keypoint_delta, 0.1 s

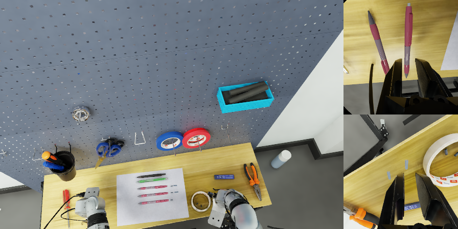R 196 1091 189, 1 100 4, -94 -1 34, 16. L -288 1092 149, 1 100 0, 100 -1 8, 19. Camera 1132, 1 87 49, 100 -1 0

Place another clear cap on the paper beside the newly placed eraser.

R500521501507499497498500499 L500500500505500500496500500
